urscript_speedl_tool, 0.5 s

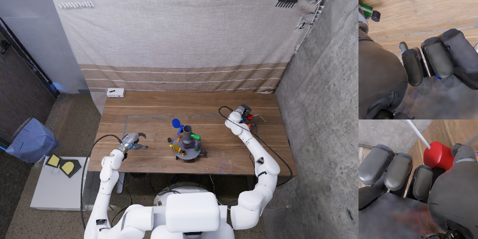R 479 1230 791, 85 52 -10, -13 4 -99, 39, tips -52 -141 233, -51 -188 234, -22 -142 136, 2 -144 130, 17 -149 127. L -240 1193 584, 45 89 8, -27 5 96, 58, tips -79 136 216, -78 204 217, -40 150 120, -16 154 117, 1 158 112. Camera 1402, -1 84 54, 100 2 0

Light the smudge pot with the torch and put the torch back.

speedl(in_tool([-0.019, -0.021, 0.023, -0.01, 0.03, 0.02]), a=5) # right
rq_move(255) # right
set_thumb([0.000, 0.000, 0.000]) # right
set_index([0.000, 0.000, 0.000]) # right
set_middle([0.000, 0.000, 0.000]) # right
set_ring([0.000, 0.000, 0.000]) # right
set_little([0.000, 0.000, 0.000]) # right
speedl(in_tool([0.000, 0.000, 0.000, 0.00, 0.00, 0.00]), a=5) # left
rq_move(95) # left
set_thumb([0.000, 0.000, 0.000]) # left
set_index([0.000, 0.000, 0.000]) # left
set_middle([0.000, 0.000, 0.000]) # left
set_ring([0.000, 0.000, 0.000]) # left
set_little([0.000, 0.000, 0.000]) # left
